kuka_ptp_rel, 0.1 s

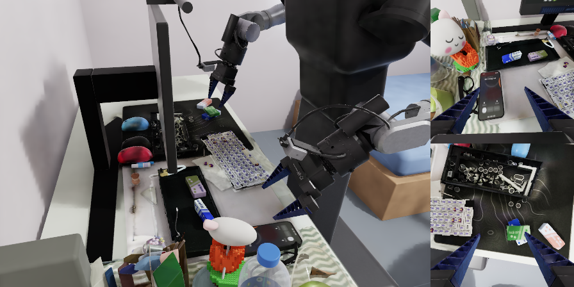R joints 38 -58 -12 -136 -49 56 -80, 212 -374 91, 43 8 -90, 18 -98 0, 99. L joints 50 19 -12 -140 11 29 92, 231 219 91, 77 -13 -62, -15 -99 2, 103. Camera 500 722 574, -22 -83 -51, -97 25 1

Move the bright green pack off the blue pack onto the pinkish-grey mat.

R: PTP_REL {A1 -2.76, A2 -2.79, A3 0.77, A4 2.45, A5 -3.14, A6 2.81, A7 0.03}
R: GRIP(99.2)
